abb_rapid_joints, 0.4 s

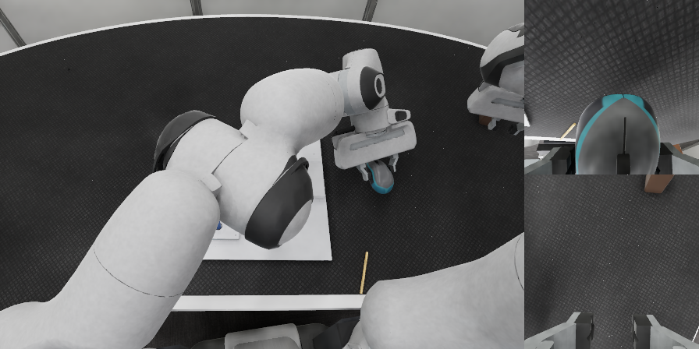R joints -16 4 -26 -133 3 137 26, 381 -590 223, 0 0 -100, -41 -91 0, 28. L joints -48 59 1 -63 -39 92 1, 370 -332 108, -71 -14 -68, 18 -98 2, 51. Camera -11 13 809, 51 -8 -86, -14 -99 0
T_ROB_R: MoveAbsJ [-15.9,3.7,-25.9,-133.5,2.5,136.7,25.7], vmax, fine, tool0;
T_ROB_R: g_MoveTo 27.9;
T_ROB_L: MoveAbsJ [-47.7,59.5,1.1,-63.1,-39.1,92.3,0.7], vmax, fine, tool0;
T_ROB_L: g_MoveTo 50.8;

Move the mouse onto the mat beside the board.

T_ROB_R: g_MoveTo 28.7;
T_ROB_L: MoveAbsJ [-48.1,74.1,-0.1,-44.4,-39.3,90.2,-4.4], vmax, fine, tool0;
T_ROB_L: g_MoveTo 38.2;
